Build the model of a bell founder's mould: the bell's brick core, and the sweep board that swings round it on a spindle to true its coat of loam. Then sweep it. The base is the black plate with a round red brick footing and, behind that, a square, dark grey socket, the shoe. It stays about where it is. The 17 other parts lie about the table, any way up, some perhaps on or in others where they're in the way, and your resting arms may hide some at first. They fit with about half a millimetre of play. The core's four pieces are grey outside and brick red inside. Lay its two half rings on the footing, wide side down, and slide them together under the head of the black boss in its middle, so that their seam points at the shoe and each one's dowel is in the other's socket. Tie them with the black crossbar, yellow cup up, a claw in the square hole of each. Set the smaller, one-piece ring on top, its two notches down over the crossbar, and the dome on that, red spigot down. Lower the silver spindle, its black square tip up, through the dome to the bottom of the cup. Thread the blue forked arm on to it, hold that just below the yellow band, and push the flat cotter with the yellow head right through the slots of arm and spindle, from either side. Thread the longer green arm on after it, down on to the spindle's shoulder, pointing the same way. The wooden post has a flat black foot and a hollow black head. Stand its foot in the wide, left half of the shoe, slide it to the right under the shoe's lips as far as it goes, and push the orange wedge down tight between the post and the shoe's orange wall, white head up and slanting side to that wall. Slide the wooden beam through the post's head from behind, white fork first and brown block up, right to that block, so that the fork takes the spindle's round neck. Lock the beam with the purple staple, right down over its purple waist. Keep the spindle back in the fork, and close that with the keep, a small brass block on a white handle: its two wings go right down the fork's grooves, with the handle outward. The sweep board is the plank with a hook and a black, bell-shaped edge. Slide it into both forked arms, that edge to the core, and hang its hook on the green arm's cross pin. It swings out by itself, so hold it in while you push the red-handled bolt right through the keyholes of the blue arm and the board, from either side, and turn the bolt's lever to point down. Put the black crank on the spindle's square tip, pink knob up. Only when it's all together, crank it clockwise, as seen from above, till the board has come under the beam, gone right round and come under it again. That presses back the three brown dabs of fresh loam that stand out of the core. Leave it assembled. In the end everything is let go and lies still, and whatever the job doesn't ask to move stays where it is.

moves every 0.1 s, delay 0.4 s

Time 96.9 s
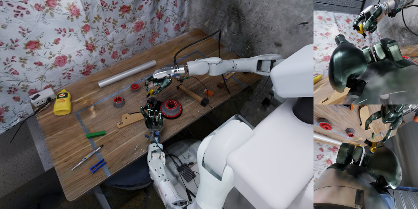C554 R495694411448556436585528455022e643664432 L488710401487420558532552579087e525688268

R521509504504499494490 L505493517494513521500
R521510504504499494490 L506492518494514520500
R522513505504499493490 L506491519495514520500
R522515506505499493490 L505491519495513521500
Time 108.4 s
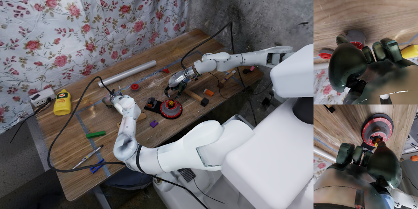C554 R524724427484587454594499466033e652655434 L439745431513597522409503542085e480662314

L500500501500500500460
L500499500500500500460
L500499500500500500460
L500496500
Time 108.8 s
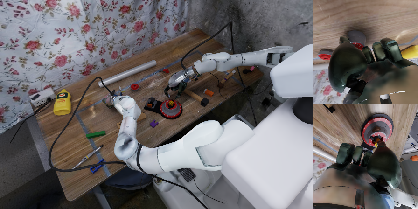C554 R524724427484587454594499466033e652655434 L439746431513597522409503542062e480662314

L500492500
L499484501
L499478502
L498474503
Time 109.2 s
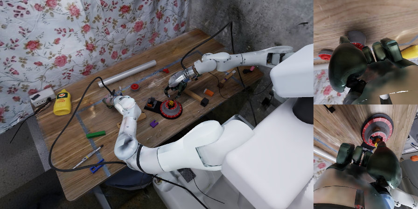C554 R524724427484587454594499466033e652655434 L440745431513597522409503542062e480662314

L498473503
L497482503
L497489503
L498496502
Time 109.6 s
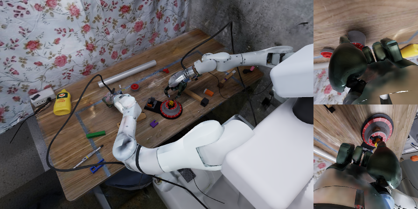C554 R524724427484587454594499466033e652655434 L440740431513597521409503542062e478660313

L499496502
L498496502
L499496502
L499497501
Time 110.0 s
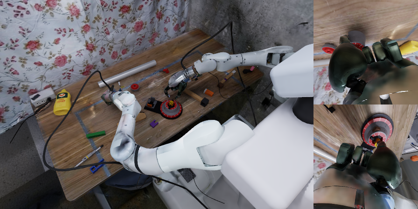C554 R524724427484587454594499466033e652655434 L440736431513597522409503542062e477658312

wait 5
R503500500 L501497500
R505499501 L502494500
R509498502 L508489500500504500490
R510496504 L513486499500508500490
R511496505501501501500 L523484497500514500490
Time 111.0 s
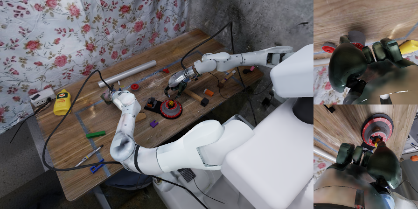C554 R525724426484587454594499466033e653655434 L440735431513597522409503542062e477657311

R511496506 L531484495500517500490
R511498507502501502500 L535486494500519500490
R509499508503501503500 L535488494500519500490
R509502508504502503500 L535490494500519500490
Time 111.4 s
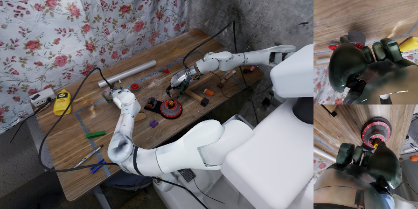C554 R528723428483587454594500466033e656653434 L445730431516597521414503551062e475655308

R509504508504502503500 L535491494500518501490
R509507508504502503500 L535492494500518501490
R508509508505502504500 L535493494500519500490
R509512507507503505500 L534494495500519500490
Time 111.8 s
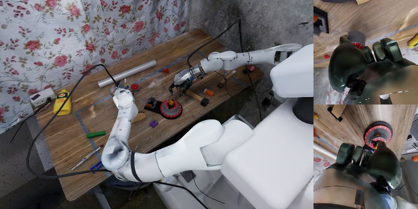C554 R531722430480588458593504464033e661651433 L459725430521596516430503572062e473650301

R511515507508504505500 L533495495500518500490
R511517504508503506500 L533495495500518500490
R510516503508503506500 L533496494500519500490
R512516501509503506500 L533497495500519500490
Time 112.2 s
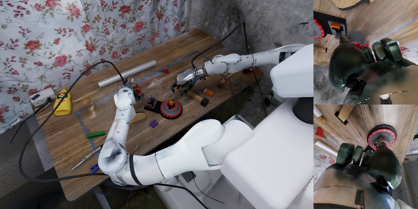C554 R534725434472590466592514462033e666651430 L474721428524596511452502587062e472647298

R512516499509503507500 L534497496500518500490
R514517495510502508500 L535498496500518500490
R516517493512502508500 L535498496500519500490
R520517484515502510500 L535500496500519500490
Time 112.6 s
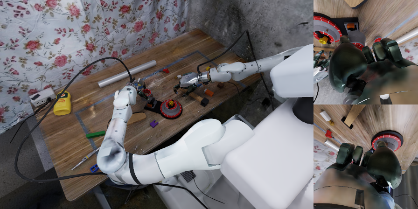C554 R538730436461590481587530461033e671652426 L489719425526596504479502598062e471646300

R522517476517501512500 L534500497500518500490
R520516459517499512500 L535502497500518500490
R517514452518498511500e509534463 L535504497500518500490
R505510441518496511500e502539460 L530506497500516499490
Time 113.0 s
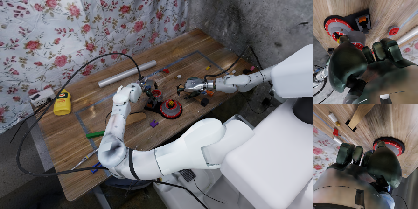C554 R542734435449586499581548467033e675657420 L501718424526596498502502600062e472646305

R498509439518495509500 L525508497500513499490
R485507445515494507500 L516509499499509500490
R477509451512494505500 L512509499499506500490
R473508471508496504500 L507508500500503500490
